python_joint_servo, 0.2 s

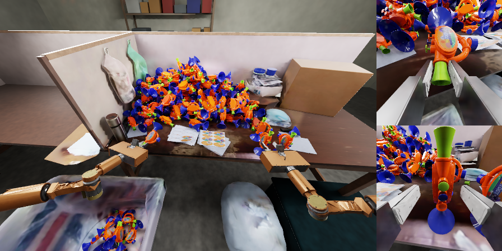R joints -2 27 -2 -112 138 -76 -60, 829 -412 100, 99 2 -14, 2 -100 0, 52. L joints 4 44 -20 -102 16 48 -83, 865 241 65, 85 -36 -38, -39 -92 1, 20. Base. Camera 401 -1 601, 76 0 -65, 0 -100 0
right.servo_j([-0.039, 0.479, -0.031, -1.951, 2.413, -1.326, -1.054])
right.gripper.move(0.052)
left.servo_j([0.066, 0.774, -0.356, -1.789, 0.275, 0.842, -1.453])
left.gripper.move(0.020)
base.move(0.000, 0.000, 0.000)

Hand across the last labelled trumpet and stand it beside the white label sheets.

right.servo_j([-0.028, 0.443, -0.045, -2.025, 2.386, -1.342, -1.073])
left.servo_j([-0.025, 0.884, -0.341, -1.852, 0.157, 1.124, -1.394])
left.gripper.move(0.000)
base.move(0.000, 0.000, 0.002)
